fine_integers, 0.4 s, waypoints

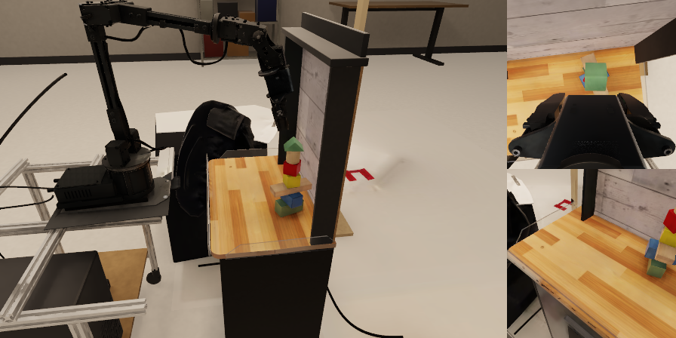R 323 -80 225, 27 -4 -96, -16 -99 0, 51. Camera 165 -673 466, 15 85 -50, 99 -17 0
32308,-7971,22549,30805,-2439,4299,5096

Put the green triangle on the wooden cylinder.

31520,-7834,23149,30789,-2537,4209,5184
